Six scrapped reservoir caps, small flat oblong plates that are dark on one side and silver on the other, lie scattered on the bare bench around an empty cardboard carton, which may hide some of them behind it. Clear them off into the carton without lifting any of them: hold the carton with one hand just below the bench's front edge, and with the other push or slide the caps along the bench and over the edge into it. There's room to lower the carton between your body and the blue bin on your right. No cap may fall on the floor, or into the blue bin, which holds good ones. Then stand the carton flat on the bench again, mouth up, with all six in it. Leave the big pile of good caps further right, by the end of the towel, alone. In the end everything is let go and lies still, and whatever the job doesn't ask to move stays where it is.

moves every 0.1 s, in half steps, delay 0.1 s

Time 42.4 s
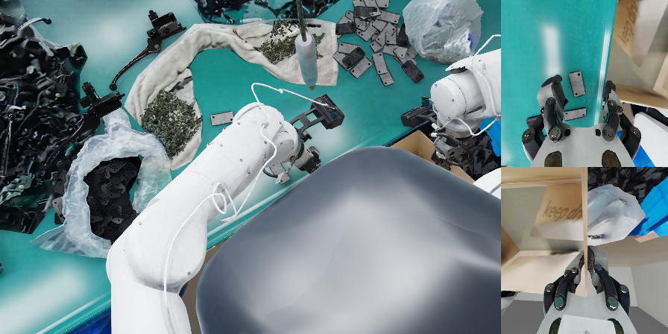C580 R613755291521588457588502547004e627627306 L537754299548588501554471421070e471650246

L504506500
L500506500
L501506498
L501506498e494520491
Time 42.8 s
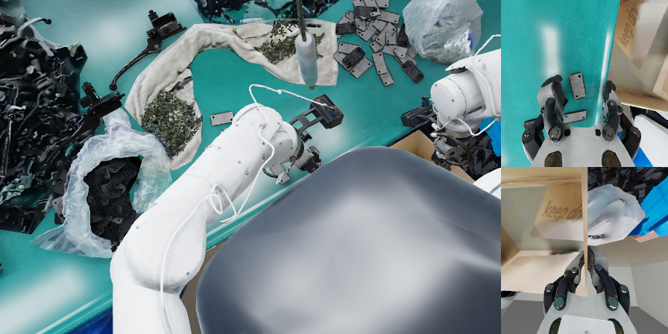C580 R613755291521588457588502547004e627627306 L537755299549587501555470422070e471653244

L501506498e493524489
L500500500500500500500
L500500500500500500500
hold
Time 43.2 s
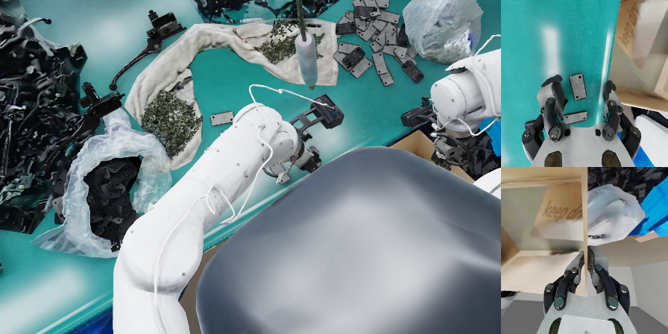C580 R613755291521588457588502547004e627627306 L538755299549587501554471421070e470656243

hold
L505500492
R499500502 L510498485
L520498475500496500500
R498500503 L528498470500492500500
